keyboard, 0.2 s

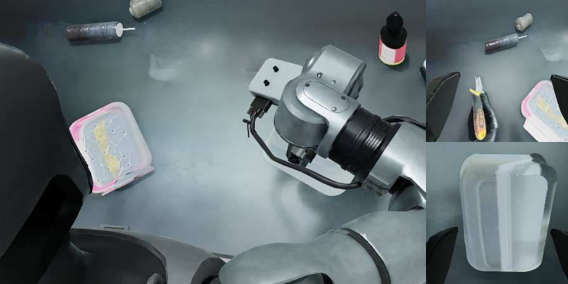R -20 657 269, -16 98 8, 59 2 81, 82. L -444 533 367, 36 61 70, 90 -4 -43, 82. Camera 715, -22 90 37, 97 23 0

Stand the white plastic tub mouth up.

R> f4
